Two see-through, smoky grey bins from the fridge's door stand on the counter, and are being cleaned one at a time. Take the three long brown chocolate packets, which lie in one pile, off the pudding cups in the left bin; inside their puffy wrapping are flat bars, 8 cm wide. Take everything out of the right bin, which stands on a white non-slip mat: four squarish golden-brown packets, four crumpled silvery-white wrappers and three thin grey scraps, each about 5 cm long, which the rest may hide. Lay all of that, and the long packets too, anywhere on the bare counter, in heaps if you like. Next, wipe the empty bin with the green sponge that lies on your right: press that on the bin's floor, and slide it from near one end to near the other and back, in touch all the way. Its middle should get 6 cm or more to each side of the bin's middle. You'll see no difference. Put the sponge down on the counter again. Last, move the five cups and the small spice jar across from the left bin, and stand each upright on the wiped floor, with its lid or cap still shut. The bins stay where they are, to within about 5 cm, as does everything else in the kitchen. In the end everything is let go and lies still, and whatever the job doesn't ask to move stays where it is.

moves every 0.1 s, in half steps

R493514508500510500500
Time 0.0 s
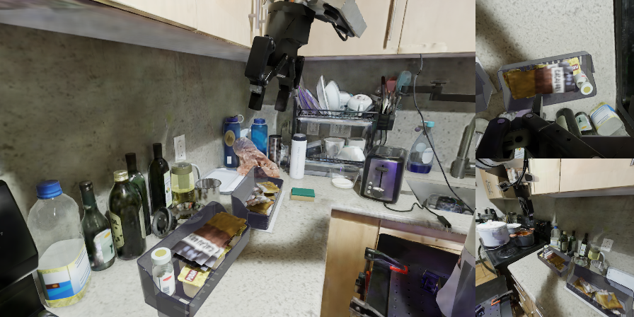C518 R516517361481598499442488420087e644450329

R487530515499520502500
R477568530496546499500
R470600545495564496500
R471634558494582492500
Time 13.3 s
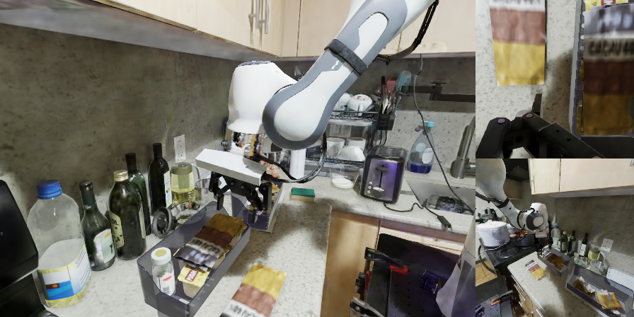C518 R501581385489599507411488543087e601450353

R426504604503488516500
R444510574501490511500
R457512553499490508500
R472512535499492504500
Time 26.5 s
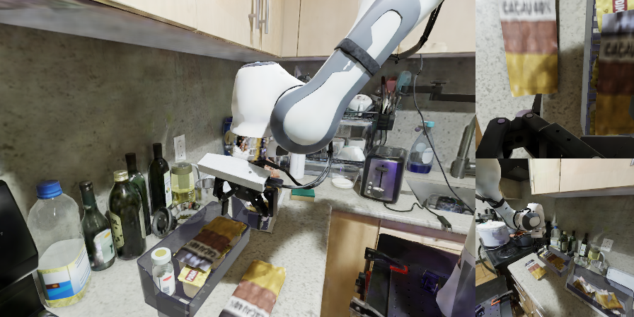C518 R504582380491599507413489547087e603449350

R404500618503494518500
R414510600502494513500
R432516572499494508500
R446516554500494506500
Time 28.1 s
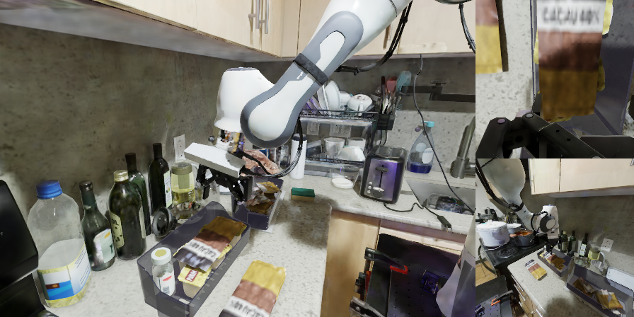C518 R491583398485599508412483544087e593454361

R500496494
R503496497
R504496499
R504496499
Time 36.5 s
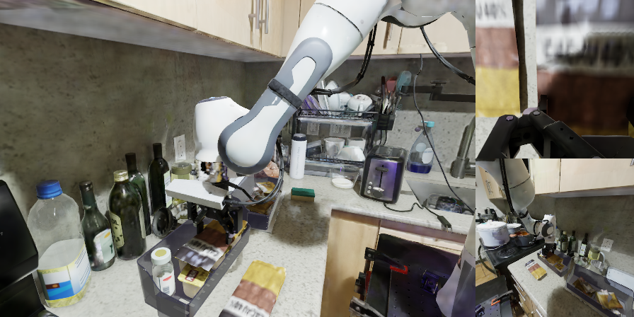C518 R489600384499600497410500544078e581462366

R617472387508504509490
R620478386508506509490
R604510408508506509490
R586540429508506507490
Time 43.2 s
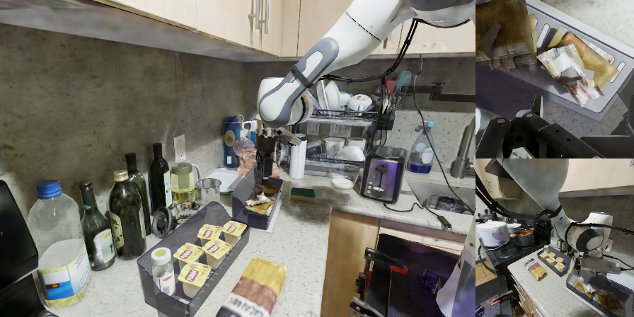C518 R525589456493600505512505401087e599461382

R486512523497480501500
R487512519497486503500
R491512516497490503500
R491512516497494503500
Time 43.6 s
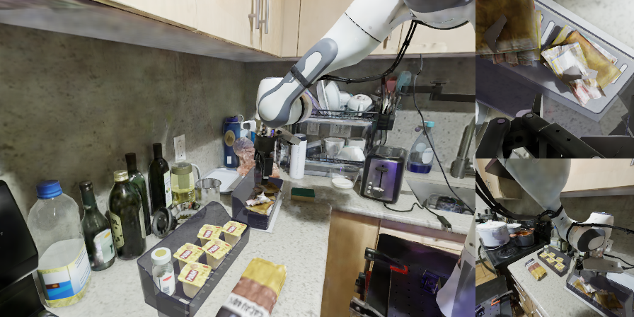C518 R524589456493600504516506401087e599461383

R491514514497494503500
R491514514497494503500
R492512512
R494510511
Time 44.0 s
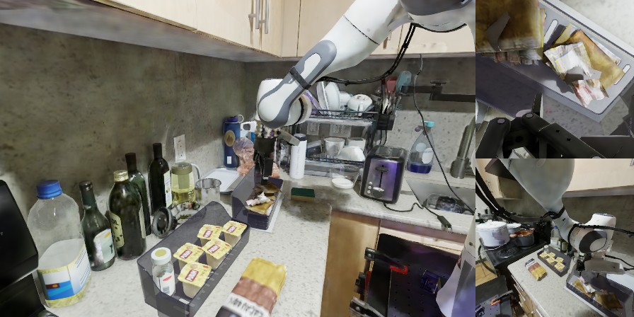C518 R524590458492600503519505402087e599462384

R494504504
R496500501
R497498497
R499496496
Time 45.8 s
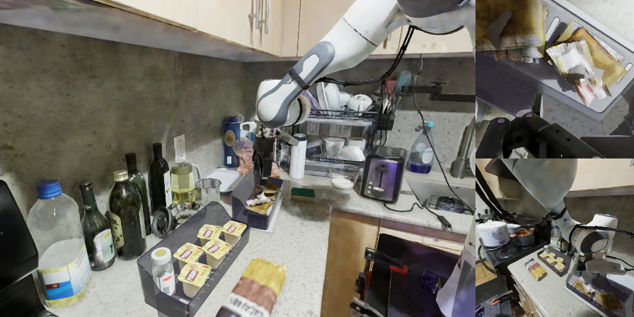C518 R523591458492600503519504402087e599463385

hold
hold
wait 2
R500506500501492498492
R501510498499482496492
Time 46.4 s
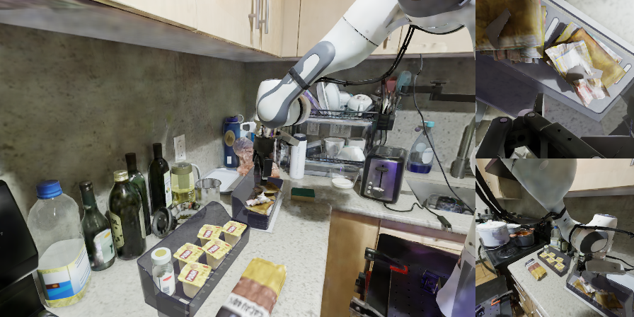C518 R523591458492600502520504402082e599463385

R502522494499464491495
R503532491498450487500
R500548494499444485500
R494560500500444487500
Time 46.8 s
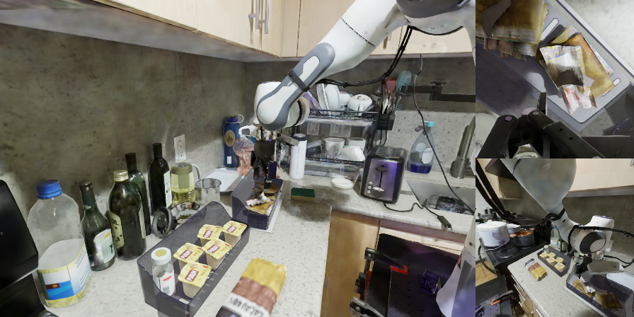C518 R525594455497600501541502409079e598464386

R486570512502458492500
R478574522503472497500
R474572527506484502500
R473570531505490504500
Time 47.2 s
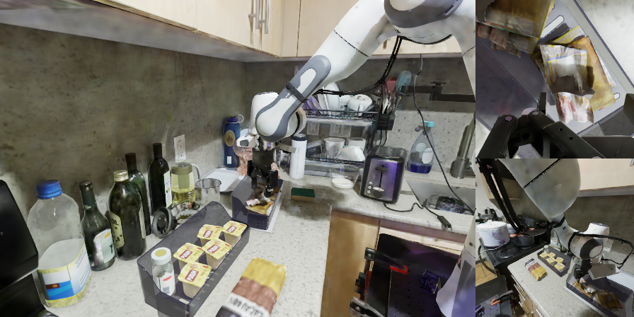C518 R525602454500600500553501415079e596467390

R479560527505494504500
R482552523
R486538518502496501500
R489528513501496498500
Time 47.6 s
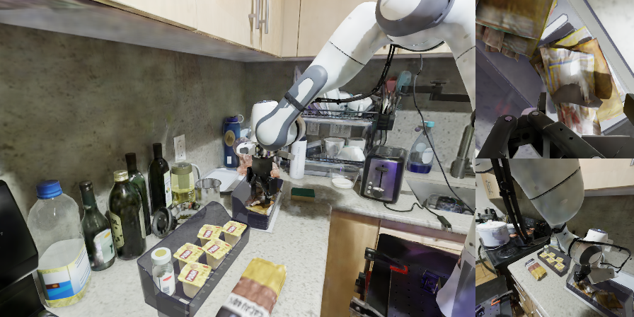C518 R525608454499600500554500416079e594470393

R489520513
R491516514
R491514514
R493514515
R493514515
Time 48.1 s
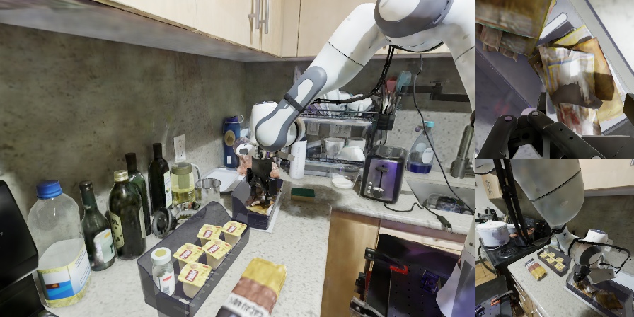C518 R524608454500600500555500416079e594471393

R493514515
R492512512501498498460
R492510510500500500460
R494506506500502500460
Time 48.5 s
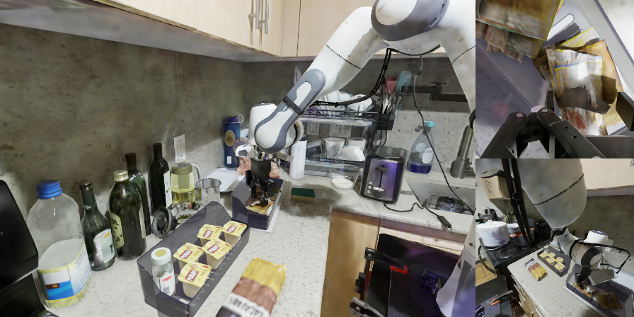C518 R524610456500600500556500417061e593472394

R497502503500502500460
R500498500500502500460
R501496498501502498460
R501498496501502498460
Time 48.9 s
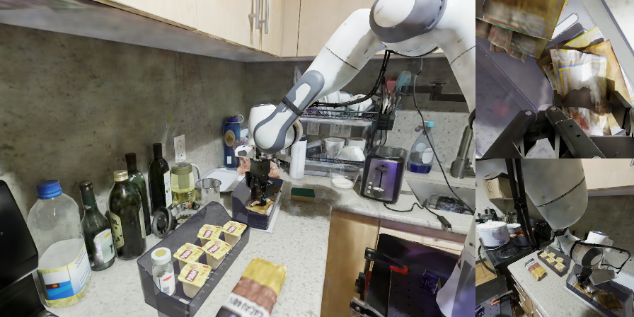C518 R523610456500600501556501417053e593473395

R503498497499502497460
R503498497
R503498499
hold
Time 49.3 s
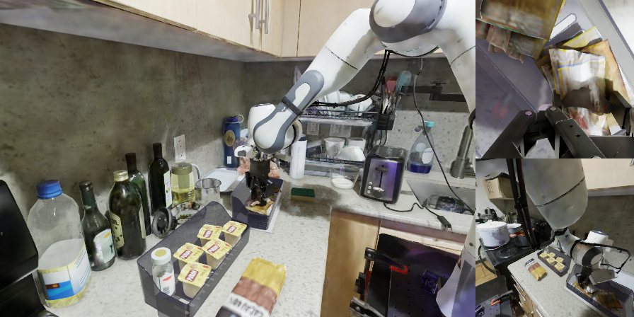C518 R523610456501600500555500417053e593473395

hold
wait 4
R501480498
R503462497
R506434494
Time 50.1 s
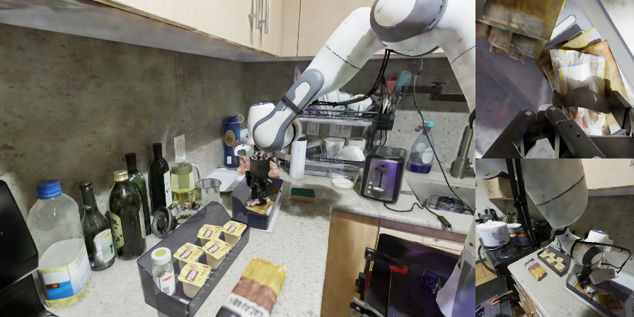C518 R524610456501600500555499417053e593473394

R508412490498502499490
R519412473499518502490
R531422456501532504490
R554448431502554507490
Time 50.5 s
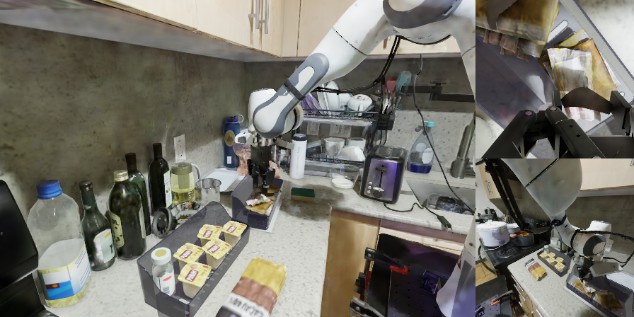C518 R525598456502600501547500412053e596466388

R576468411503572509490
R593482398504584512490
R605488391506592513490
R610506391505590510490
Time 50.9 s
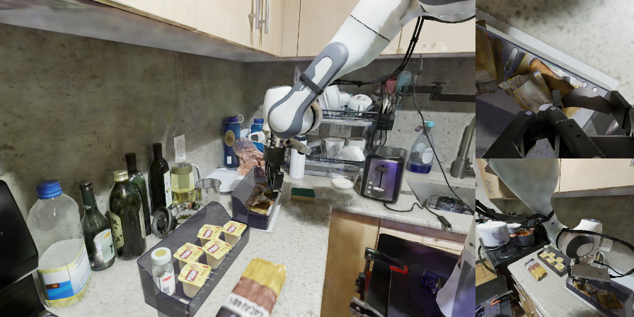C518 R535596444499600501507501400053e601458379

R605522391506588508490
R586554410506570508490
R565582429506554508490
R540594454504534508490
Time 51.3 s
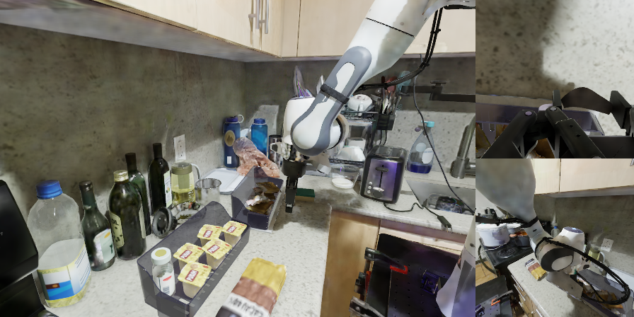C518 R547604431498600503473503404053e603455373

R523600476503520505490
R510588489501508504490
R502574494
R502556494499502502490
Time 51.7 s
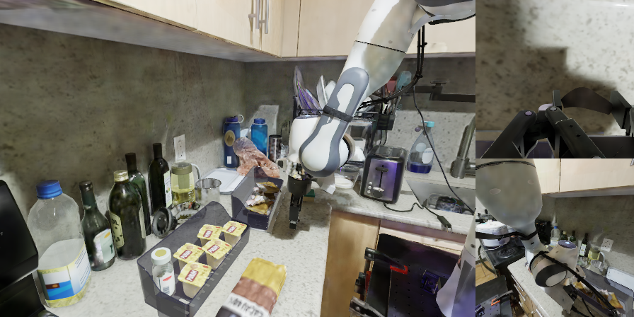C518 R551616428498600503467502406053e599459379

R502540494498500499490
R505526491497500497490
R508518488495500496490
R508512490497500497518
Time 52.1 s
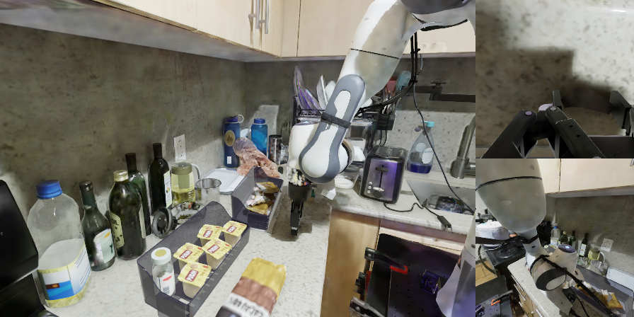C518 R552620427500600501467501406053e598461382

R504508493498500499518
R501506496498500499518
R501504496498500499512
R501504496
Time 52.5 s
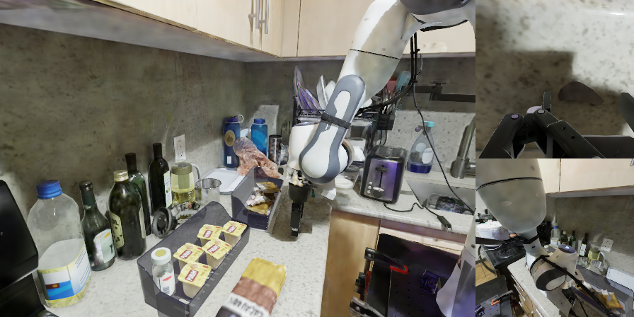C518 R552620426500600500467500406072e597461382

R501504496
R501504498
R501504498
hold
hold
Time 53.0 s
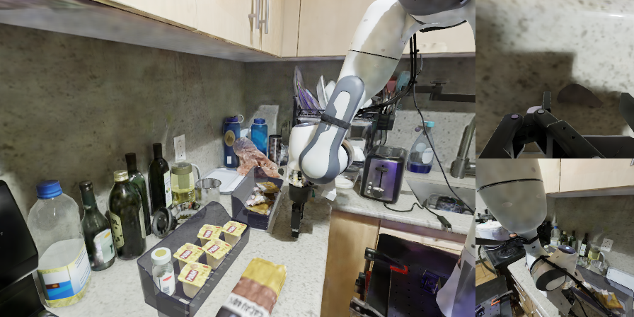C518 R552621426501600500467500406072e597461382

hold
hold
hold
hold
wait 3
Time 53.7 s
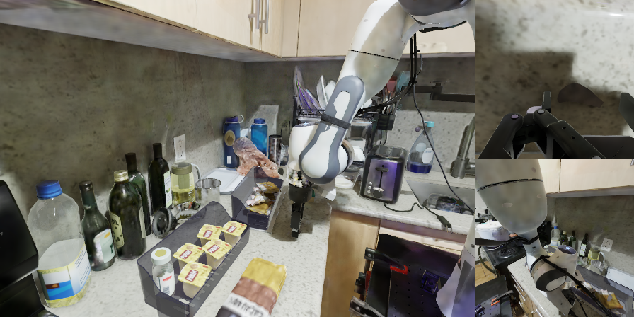C518 R552621426501600500467500406072e597461382

hold
R501482498
R503464497
R506424494499500497515
R511384493499500497515
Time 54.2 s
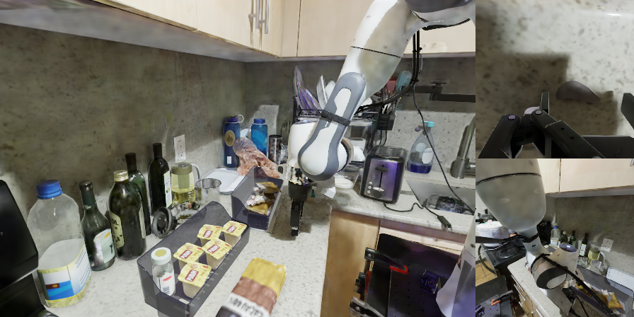C518 R552617426501600498466499406080e600459380

R506354508499500497512
R501336523
R486360563501502503500
R470390598502506507500
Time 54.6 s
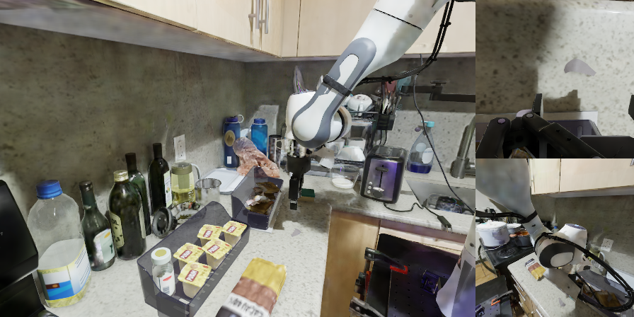C518 R550597432502600499464500407087e606453369

R455436630501508509500
R444474652499510508500
R436500664499510508500
R431518673497510509500
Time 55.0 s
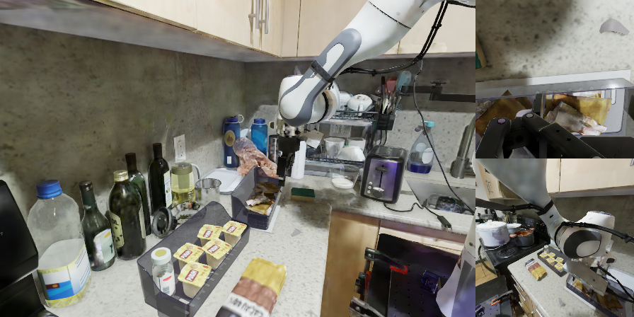C518 R545588449499600502459501409087e606454373

R430524667498510508500
R434522662498510508500
R439518640498508506500
R445514621498506506500
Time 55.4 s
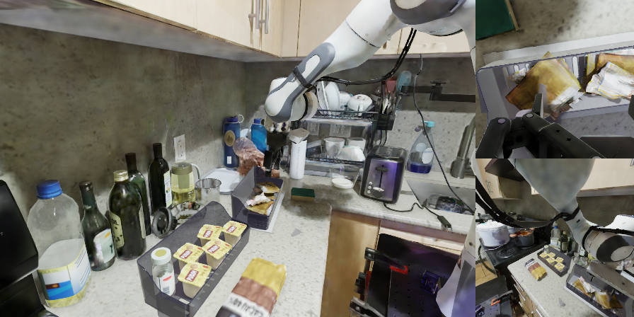C518 R537590472495600502453500412087e600464388

R455510591498504506500
R463508568
R472504548501502504500
R478502535
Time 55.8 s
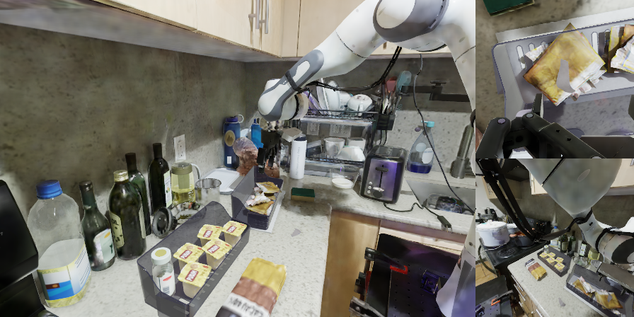C518 R532591483493600502451499413087e597471395

R484500522
R487500513
R492500506
R493502502
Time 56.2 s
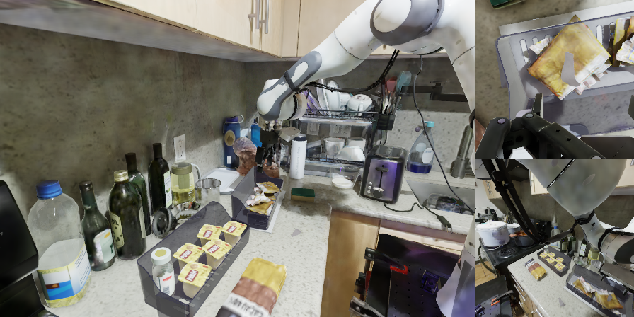C518 R531591486493600503451499413087e597472396

R494502500
R494502500
R496502501
R496502501
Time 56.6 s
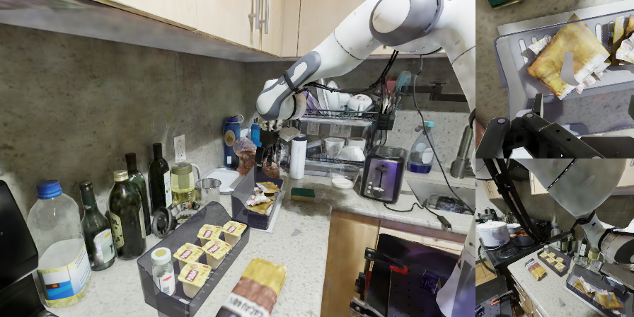C518 R530591486492600502450498413087e596473396

hold
hold
hold
hold
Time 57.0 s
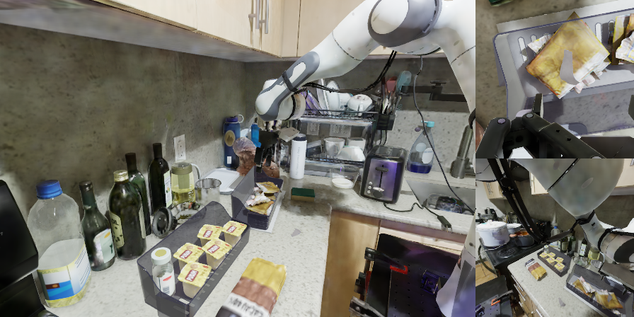C518 R530591486492600502451498413087e595473396

hold
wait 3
R504502501500510500500
R506504502499520497500
R511512504497544495500
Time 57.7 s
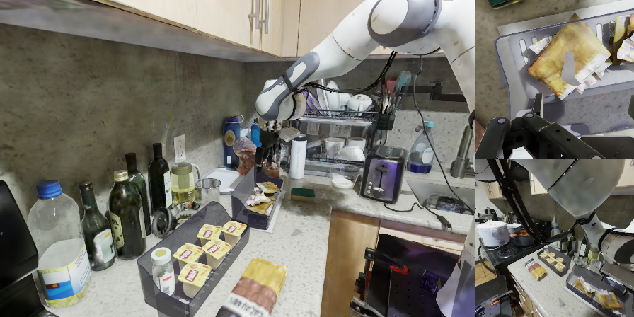C518 R531591486493600502447498415087e595473396

R515518505494564492500
R515526507494578492500
R516530509493584489500
R513540513494576492500
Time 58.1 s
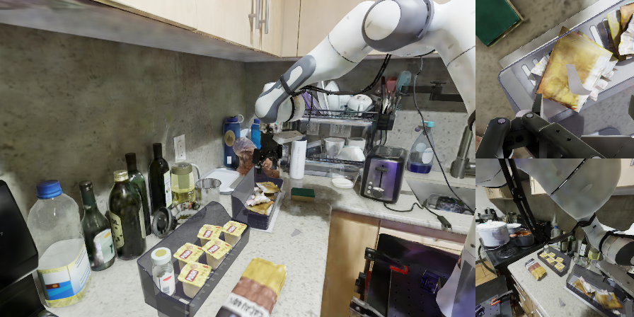C518 R533594487497600500422498438087e592475396

R510548514496568492500
R501558517501548496500
R496566520504532499500
R489566520506520502500
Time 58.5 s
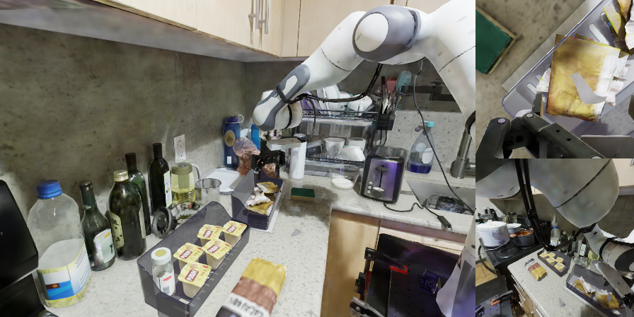C518 R534602488500600499410499456087e589479399

R489566520508514502500
R492554516506510502500
R494544511504508501500
R496528505503508499500
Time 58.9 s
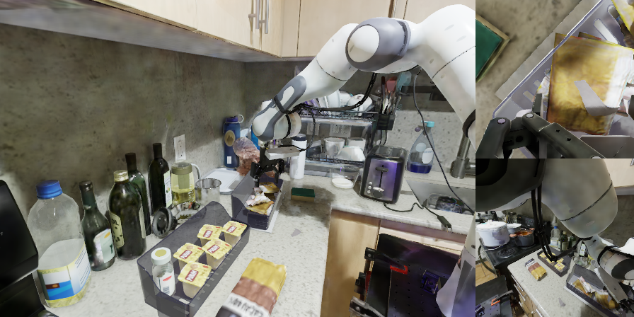C518 R534610489500600499409499458087e588483401

R499516502501508498500
R499508502503506499500
R500504500503506499500
R500504500503506499500
R500504500501506498500
R502504501501506498500
R502504501501506498500
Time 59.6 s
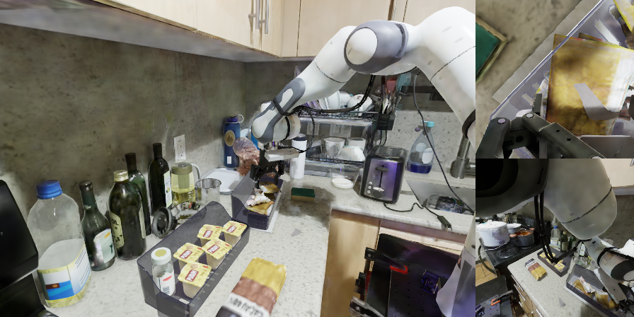C518 R534611489500600499409500458087e587484401

R502504501501506498460
R502502501500506500460
R500502500500504500460
R500500500502502501460
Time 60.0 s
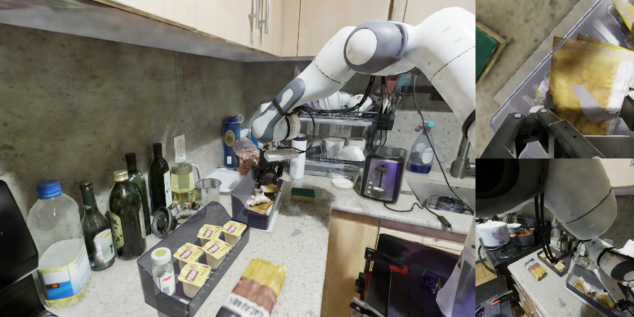C518 R534611489500600499408500460067e587485402

R502502501500500500460
R503502499500500500460
R503502499500500500460
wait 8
R500482500
R498466499
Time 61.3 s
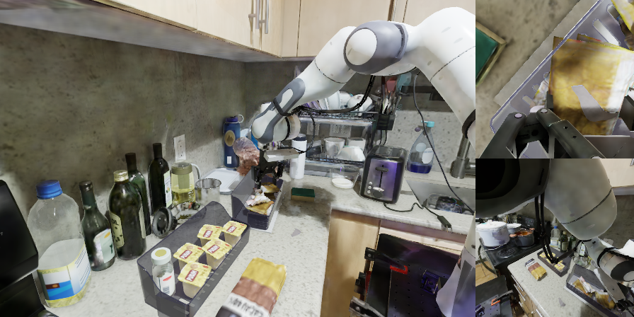C518 R534612489500600499408500460067e587485402

R499436497501498498490
R499408496
R513402481500486500490
R525404470502474501490
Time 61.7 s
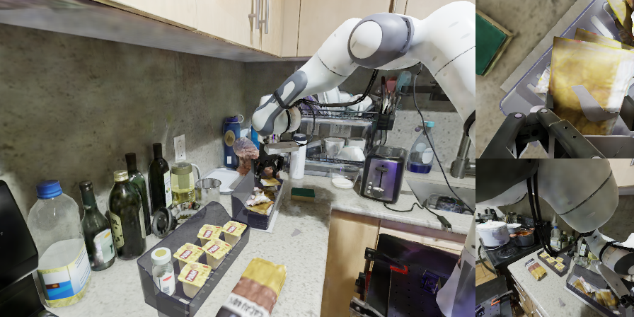C518 R534603490500600501409501458067e589480399

R552428443504448501490
R576450422503430503490
R595468403505414504490
R605478391505406504490
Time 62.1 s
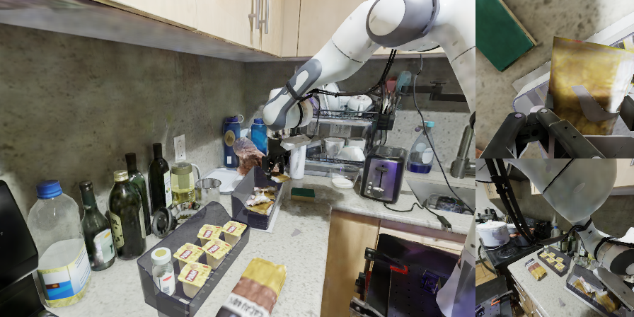C518 R542598484500600502423502436067e594472395

R602500388506410502490
R594516392506416502490
R573548412508432502490
R553574433506448502490
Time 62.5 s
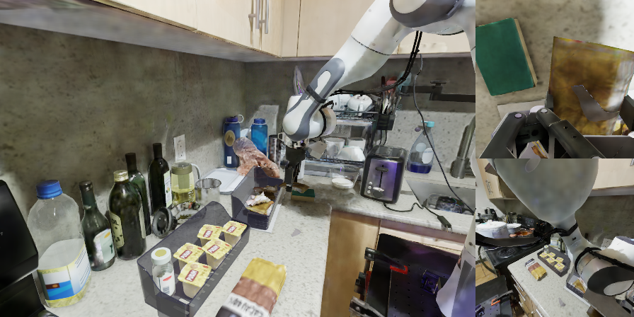C518 R557604469499600504457503410067e602464389

R528584459506466502490
R511584480503480503490
R500570494501488503490
R498556499499492502490
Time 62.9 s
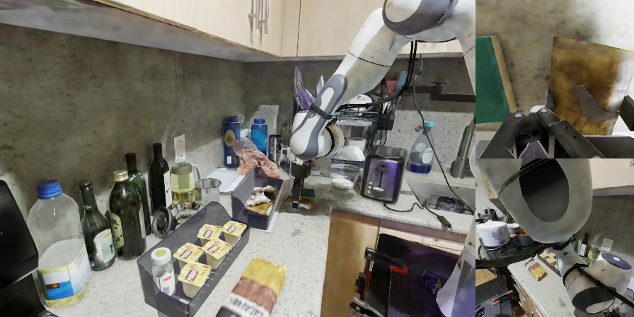C518 R560616464499600504465503406067e601467393

R502538501499492502490
R501524503498494499490
R503512503498494499490
R504506499496494499490
